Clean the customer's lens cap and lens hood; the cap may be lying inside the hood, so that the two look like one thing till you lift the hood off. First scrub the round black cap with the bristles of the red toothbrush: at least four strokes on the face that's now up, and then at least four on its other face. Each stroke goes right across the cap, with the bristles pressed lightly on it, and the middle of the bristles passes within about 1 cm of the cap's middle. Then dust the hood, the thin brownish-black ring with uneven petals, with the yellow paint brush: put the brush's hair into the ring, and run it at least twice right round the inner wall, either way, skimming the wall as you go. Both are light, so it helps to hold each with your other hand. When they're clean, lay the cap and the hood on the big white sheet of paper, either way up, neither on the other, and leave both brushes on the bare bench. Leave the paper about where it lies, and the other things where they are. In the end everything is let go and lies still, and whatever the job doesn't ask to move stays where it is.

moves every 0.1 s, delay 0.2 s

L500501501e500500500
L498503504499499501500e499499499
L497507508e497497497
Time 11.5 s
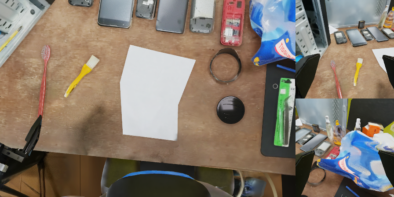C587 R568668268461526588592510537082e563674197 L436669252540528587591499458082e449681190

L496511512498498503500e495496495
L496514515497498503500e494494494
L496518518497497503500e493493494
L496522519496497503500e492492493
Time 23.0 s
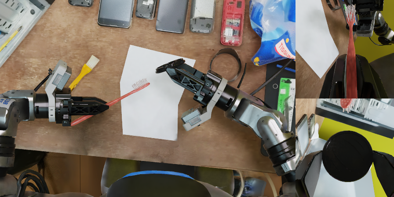C587 R503687272412500547487404475061e564673213 L474690252597523497520409463011e427664213

R496498504507496498490 L507498502497502497490
R499500502 L507498503
R500498503 L507498504499500499490
R500497503 L507497505499501498490
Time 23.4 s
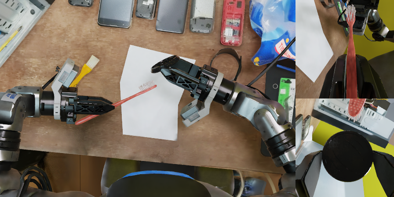C587 R501686272409499542485407465061e564673216 L477690253598519493515407465011e428666216

R500497503 L507496505
R500498502 L506497504
R500498502 L505498503
L505497504
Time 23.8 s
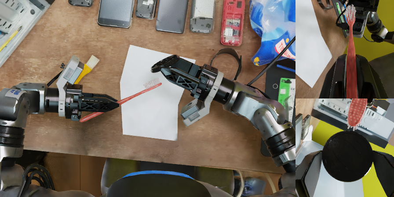C587 R501686273409498542485408465061e564673216 L479689254598518492514407466011e429667217

L505496504499500498490
L505496504
L505497504
L505497504
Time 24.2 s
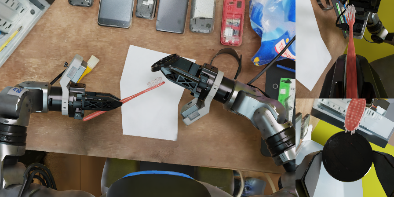C587 R501685273409498542485408464061e564673216 L481689254598517492513407466011e430668218

L505497504
L505497504
L505497504500501498490
L505497504
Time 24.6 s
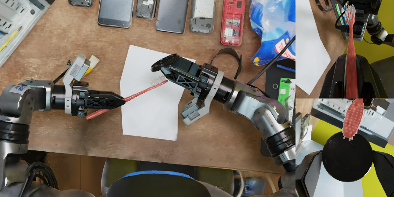C587 R501685273409498542486408464061e564673217 L482689255598517492513407467011e431668219

L504497503
L503498502
L502498502
L501497502
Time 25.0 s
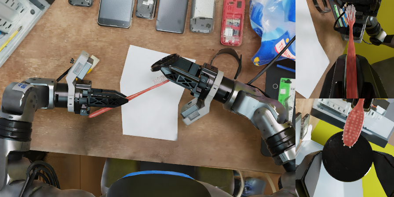C587 R501685273409498542486408464061e564673217 L484689256598516491512406467011e431669220

L501497502
L501497502
L501498501
hold
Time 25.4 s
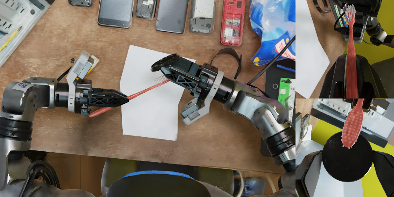C587 R501685273409498542486408464061e564673217 L484688256598516491512407466011e431669220

hold
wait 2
L495498503
L490496506
L487495508500501499490
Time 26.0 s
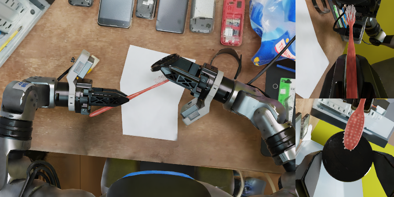C587 R501685273409498542486408464061e564673217 L484688256598515491511406467011e431668221

L487497507
L487500505
L496501504
L506501506501498501490
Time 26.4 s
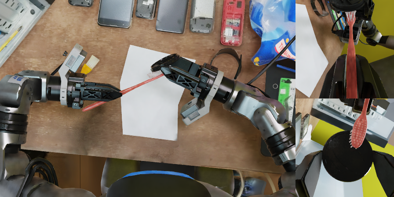C587 R501685273409498542486408464061e564673217 L480686259599513490509406467011e431667223

L512501507501497501490
L514498507501497500490
L514498507501497500490
L515498507502497499490
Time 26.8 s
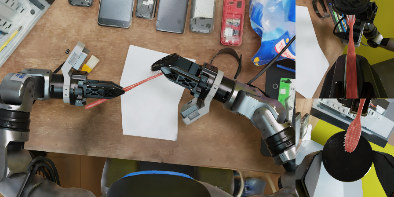C587 R501685273409498542486408464061e564673217 L483687260599513492510406468011e432668224

L515497507502497499490
L515497507502497500490
L514498507501497500490
L514498507501497500490
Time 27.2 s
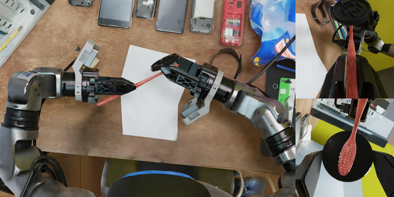C587 R501685273409498542486408464061e564673217 L489687263599513495510406467011e436671225

L514498507501497499490e505503503
L515497507502497499490e504502503
L505498503501499499490
L494498499501501500490
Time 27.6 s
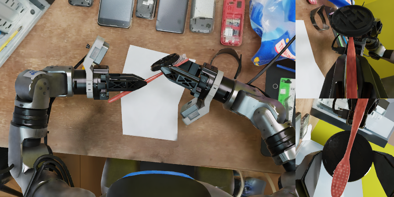C587 R501685273409498542486408464061e564673217 L494686265599512498511406467011e438673226

L486499495
L485500495501502501490
L485500495501503501490
L484501495501503501490
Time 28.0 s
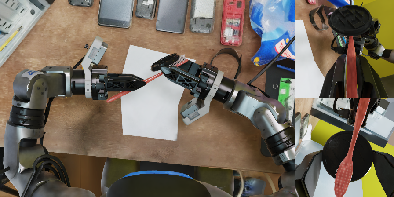C587 R501685273409498542486408464061e564673217 L491686264599512497510406467011e436671225

L484501495500503502490
L484501495501503502490
L483502495
L483501495501502501490
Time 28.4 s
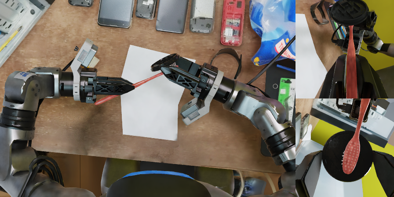C587 R501685273409498542486408464061e564673217 L485686261599513493510406467011e433668225

L483502495500502501490
L483502495500503502490
L494502499500501501490
L506501503500499500490
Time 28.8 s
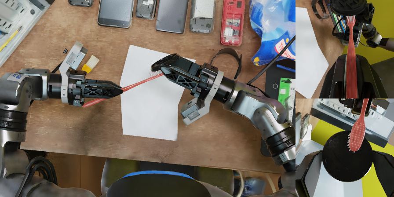C587 R501685273409498542486408464061e564673217 L480686260599513490510406467011e431666224

L513500505501497500490
L514498506501497500490
L514498506501497499490
L515499506501497499490
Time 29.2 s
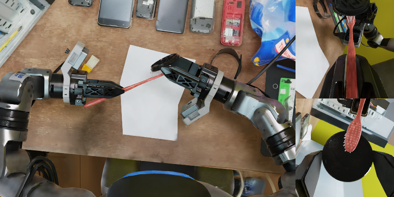C587 R501685273409498542486408464061e564673217 L483686261599514492510406467011e432667224

L515498507502497499490
L515498507501497500490
L514498507501497500490
L514497507501497499490
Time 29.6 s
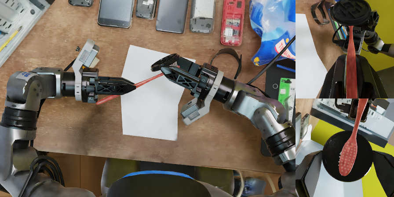C587 R501685273409498542486408464061e564673217 L489687263599513495510406467011e435670225

L514497508502497499490
L515497508502497499490
L504497503501499500490
L493498498501501501490e491492499
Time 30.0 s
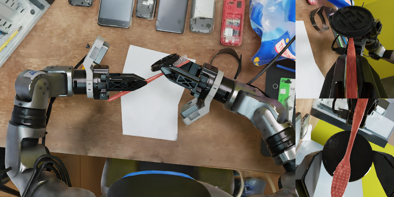C587 R501685273409498542486408464061e564673217 L494687265599512499511406467011e437672226

L485499495501503501490e487488498
L486499493501503500490
L486500494500503500490
L485501494500503501490
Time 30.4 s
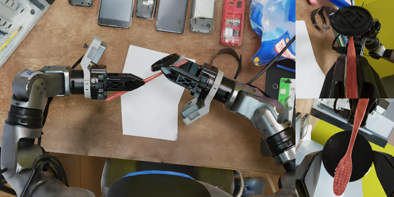C587 R501685273409498542486408464061e564673217 L491686264599512497510406467011e435670225

L484501494500503502490
L484501494500503502490
L483501495
L483502495500502501490
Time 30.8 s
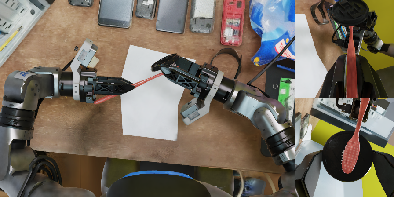C587 R501685273409498542486408464061e564673217 L485686262599513493510406467011e432667225

L483502495501503501490
L483502495501503502490
L494502499500501501490
L506501503501499500490
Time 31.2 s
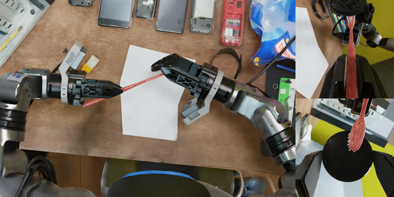C587 R501685273409498542486408464061e564673217 L480686260599513490509406467011e430665224

L513500505501497500490
L515498506501497500490
L515498506501497500490
L515499507501497499490
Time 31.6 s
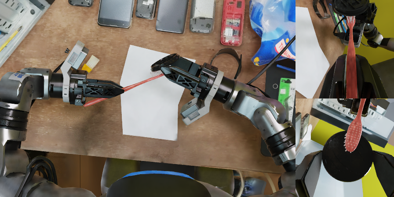C587 R501685273409498542486408464061e564673217 L483686261599513492510406467011e431666225

L514497507501497499490
L514497507501497499490
L514497507501497500490
L515497508502497499490
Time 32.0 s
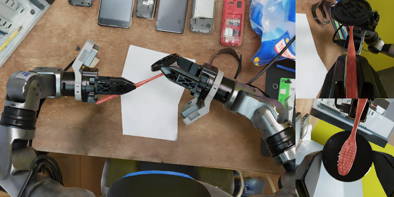C587 R501685273409498542486408464061e564673217 L488687263599513495510406468011e434670225

L515497508502497499490
L515497507501497499490
L503498503501499500490
L492498498
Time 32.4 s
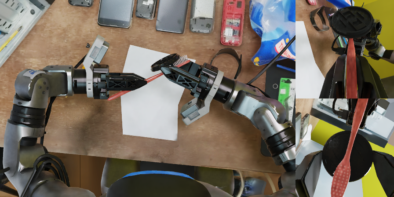C587 R501685273409498542486408464061e564673217 L494686265599512499511406468011e436672226

L485499495501502501490
L486500494501503501490
L491501496
L491501496
